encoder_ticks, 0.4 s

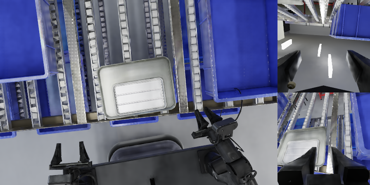R joints 15 37 -29 0 27 18, 240 -235 281, 84 23 -50, 10 -96 -26, 29. L joints -5 2 1 2 7 -6, 199 283 241, 99 -9 -10, 8 99 -7, 80. Camera 279 -2 1118, 8 -1 -100, -17 -99 0
2224,2467,1717,2046,2355,2251,29,1989,2074,2062,2071,2132,1980,80

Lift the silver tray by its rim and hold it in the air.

2311,2691,1529,2002,2476,2360,28,1989,2074,2062,2071,2132,1980,80
